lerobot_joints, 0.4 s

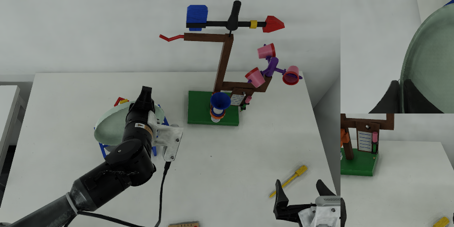R joints -4 14 -14 10 23 -11, 190 -295 213, 94 -2 -34, -1 -100 2, 88. L joints -54 87 -82 51 58 33, 356 67 310, 85 1 -53, -52 24 -82, 2. Camera -12 5 912, 50 0 -87, 0 -100 0
{"right_j1.pos": -4.0, "right_j2.pos": 13.9, "right_j3.pos": -13.7, "right_j4.pos": 10.3, "right_j5.pos": 23.4, "right_j6.pos": -11.1, "right_grip.pos": 99, "left_j1.pos": -53.8, "left_j2.pos": 87.5, "left_j3.pos": -81.6, "left_j4.pos": 50.8, "left_j5.pos": 57.8, "left_j6.pos": 32.9, "left_grip.pos": 3}

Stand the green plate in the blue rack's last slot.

{"right_j1.pos": -4.0, "right_j2.pos": 13.9, "right_j3.pos": -13.7, "right_j4.pos": 10.3, "right_j5.pos": 23.4, "right_j6.pos": -11.1, "right_grip.pos": 100, "left_j1.pos": -54.6, "left_j2.pos": 88.9, "left_j3.pos": -83.4, "left_j4.pos": 51.7, "left_j5.pos": 59.2, "left_j6.pos": 31.5, "left_grip.pos": 0}
